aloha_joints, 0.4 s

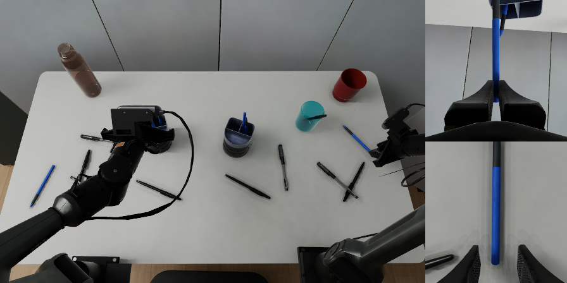R joints -43 122 -72 27 43 -100, 325 -528 33, 28 19 -94, 57 -82 1, 32. L joints -37 78 -40 -88 -27 65, 352 139 238, 86 -13 -49, 9 99 -10, 6. Camera 11 -8 863, 40 -1 -92, -3 -100 0
[-0.648, 1.362, -0.699, -1.533, -0.472, 1.132, 0.06, -0.743, 2.137, -1.256, 0.478, 0.749, -1.754, 0.32]

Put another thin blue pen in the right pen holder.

[-0.669, 1.395, -0.776, -1.546, -0.508, 1.221, 0.00, -0.745, 2.171, -1.244, 0.511, 0.714, -1.774, 0.32]
